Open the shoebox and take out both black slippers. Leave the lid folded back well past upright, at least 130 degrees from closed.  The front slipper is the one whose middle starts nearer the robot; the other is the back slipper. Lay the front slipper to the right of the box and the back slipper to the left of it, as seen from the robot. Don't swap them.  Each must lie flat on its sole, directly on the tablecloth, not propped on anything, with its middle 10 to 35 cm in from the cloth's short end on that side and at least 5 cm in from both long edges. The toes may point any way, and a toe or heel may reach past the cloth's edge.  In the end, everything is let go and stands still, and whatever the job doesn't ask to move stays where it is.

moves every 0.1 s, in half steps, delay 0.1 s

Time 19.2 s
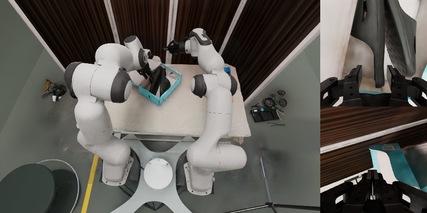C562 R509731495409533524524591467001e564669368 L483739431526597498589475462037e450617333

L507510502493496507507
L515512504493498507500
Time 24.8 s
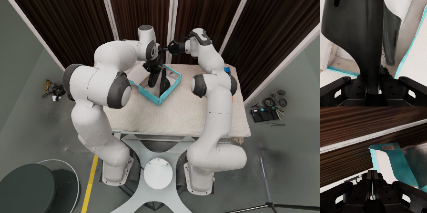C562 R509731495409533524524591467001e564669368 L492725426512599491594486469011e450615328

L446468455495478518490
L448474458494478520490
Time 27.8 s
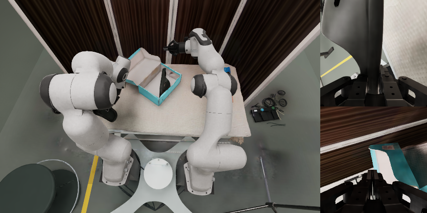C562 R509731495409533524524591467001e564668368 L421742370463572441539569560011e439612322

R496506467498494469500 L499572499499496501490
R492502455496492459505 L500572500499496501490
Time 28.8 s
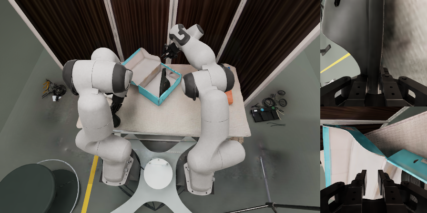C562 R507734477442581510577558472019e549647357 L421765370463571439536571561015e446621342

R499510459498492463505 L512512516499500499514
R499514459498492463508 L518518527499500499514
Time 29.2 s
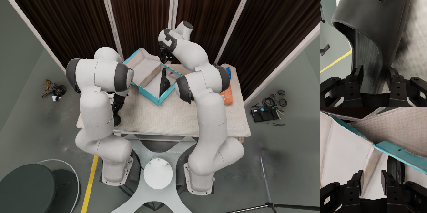C562 R506737469466594506591535477028e541643352 L424768374464571440536571561035e447623345

R496518462496492462505 L525492546
R499518465498492466508 L511462537507498493500
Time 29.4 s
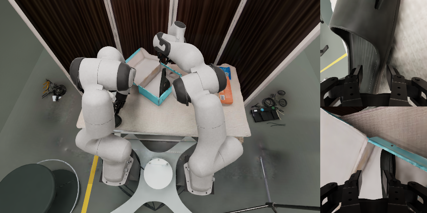C562 R506738465479598504596521480033e538642350 L426768379463571440536570561036e448625347

R503518469498492469505 L493442524514498489500
R505514476499494476500 L482442507516498488500
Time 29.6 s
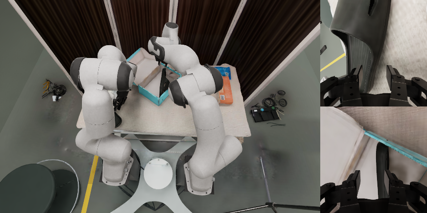C562 R505740462488599503598512482036e535642348 L427766383464572441537569562036e449625347

R500512477498496477500 L480444505516500490500
R502512479499496479500 L487456510514502492500
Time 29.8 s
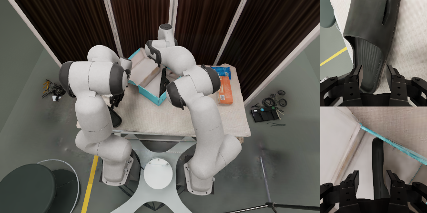C562 R505741459499600502599501485040e532642347 L425757384469579447540562568036e444619337

R502512482499496479500 L490456510511502492500
R497510483499496484500 L486458505510500493500
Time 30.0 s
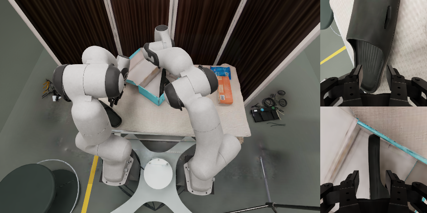C562 R505743457507600502599493487040e530642346 L424753386471582451542557571036e442616332

R503506492499498493500 L489472503507500496500
R504502499 L494480503507500496500
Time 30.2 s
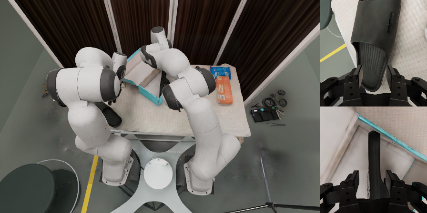C562 R505744456512599502599488488040e528642345 L422749387473585454543553573036e440614328

R506500500 L496482501504500496500
L493484501504500496500
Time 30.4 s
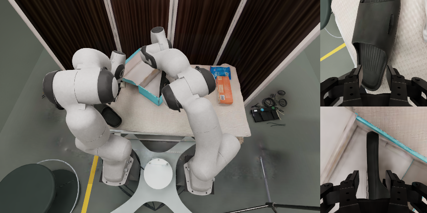C562 R506744456512599502599488488040e528643345 L422747388474586456543551574036e439613325

L494488500
L497488500503502497500
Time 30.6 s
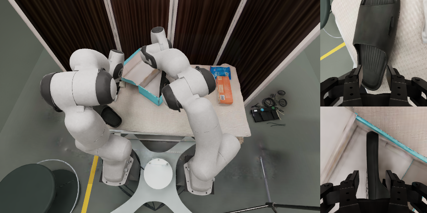C562 R506744456512599502599488488040e528642345 L421745388475587457544550575036e438613323

L497488500503502497500
L496486499504500496500
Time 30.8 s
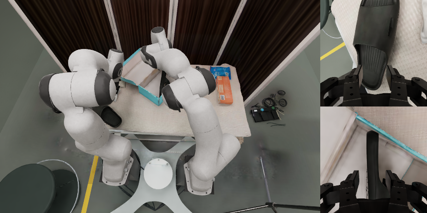C562 R506744456512599502599488488040e528642345 L421744388475587459544548575036e438612322

L496492499
hold
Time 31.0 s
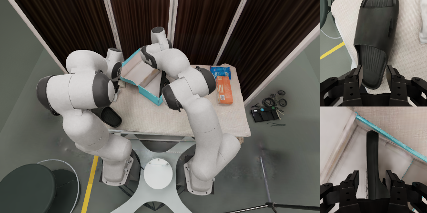C562 R506744456512599502599488488040e528642345 L420742389476588460545547576036e437612320

L501504499
L501504499
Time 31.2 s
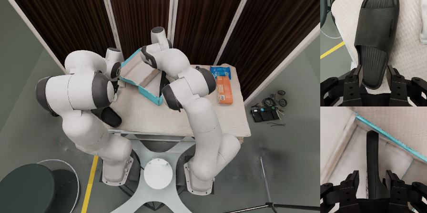C562 R506744456512599502599488488040e528642345 L420742389476588460545547576036e437612319

L501504499
hold
hold
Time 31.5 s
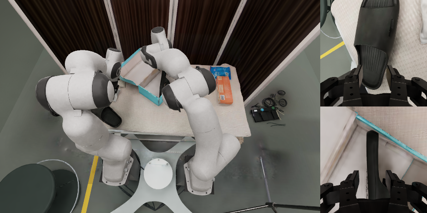C562 R506744456512599502599488488040e528642345 L420742388476588460545547576036e437612320

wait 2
R499524496
R499548490500500497500
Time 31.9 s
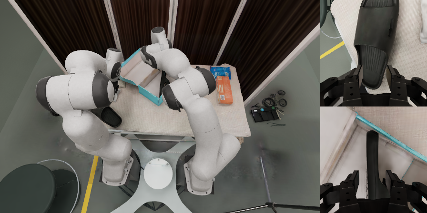C562 R506744455512599502599488488040e528642345 L420742388476588460545547576036e437612320

R502566490
R504564496
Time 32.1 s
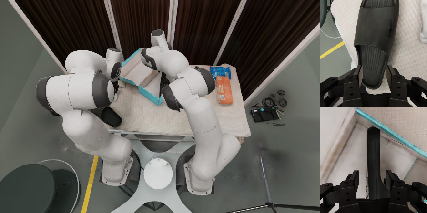C562 R505750454513599501599488488040e527644346 L420742388476588460545547576036e437612320

R506554500
R507550502
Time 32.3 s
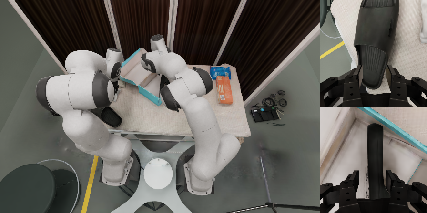C562 R506755453513599502598487488040e526645346 L420742388476588460545547576036e437612320

R504536504
R501518504
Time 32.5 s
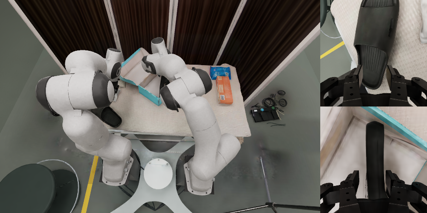C562 R507761453513599502598487488040e526647348 L420742388476588460545547576036e437612320

R500500503500500500460
R499498501499500499460
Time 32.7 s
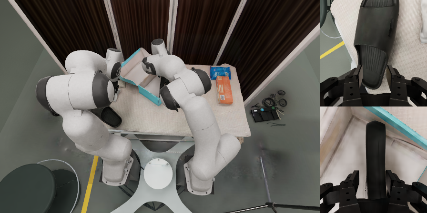C562 R507762454513599502598487488038e526648348 L420742388477588460545547576036e437612320

R500500500499500499463
R500500503500500500473
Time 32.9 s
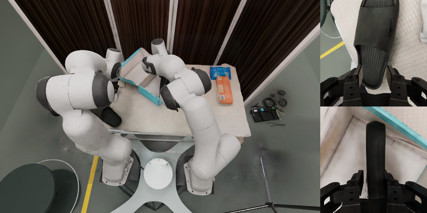C562 R507762454513599502598487488023e526648348 L420742388477588460545547576036e437612320

R501502501500500500482
R501502501500500500487
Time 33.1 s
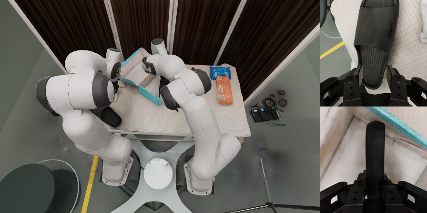C562 R507762454513599501598487488012e526648349 L420742388477588460545547576036e437612320

R501502501500500500488
R501500501500500500488
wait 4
R497470500
R496438499
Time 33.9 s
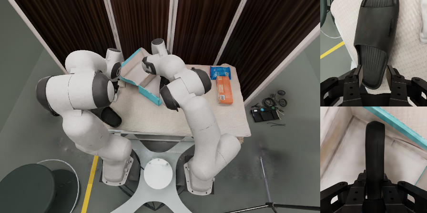C562 R507762454513599502598487488012e526648348 L420742388477588460545547576036e437612320

R496402496
R497390491
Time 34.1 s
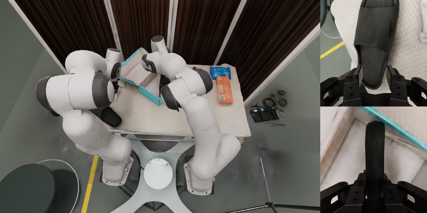C562 R506754454513599502599487488012e527645347 L420742388477588460545547576036e437612320

R496394493
R493398493
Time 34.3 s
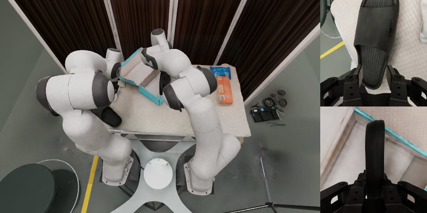C562 R506743454513599502599487488012e529641344 L420742388477588460545547576036e437612320

R494410494
R497422494
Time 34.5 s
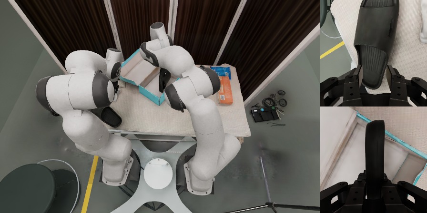C562 R505733454513599502599487488012e531637342 L420742388477588460545547576036e437612320

R499462496
R500490497
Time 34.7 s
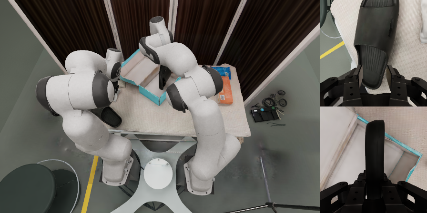C562 R505725453513599502599487488012e532636341 L420742388477588460545547576036e437612320

R500506497
hold
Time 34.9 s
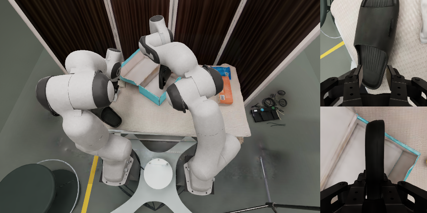C562 R505725453513599501598487488012e532635341 L420742388477588460545547576036e437612320

hold
hold
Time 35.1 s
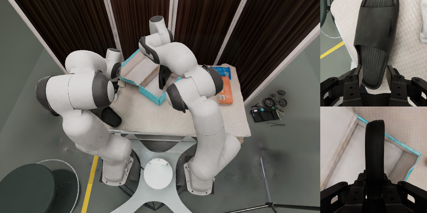C562 R505725453513599502598487488012e532636341 L420742388477588460545547576036e437612320

hold
hold
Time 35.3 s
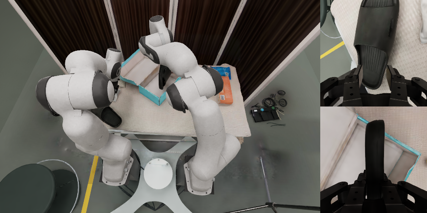C562 R505725453513599502598487488012e532635340 L420742388477588460545547576036e437612320

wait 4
R521500485500498494490
R544500468502494490490
R557500456502492487490
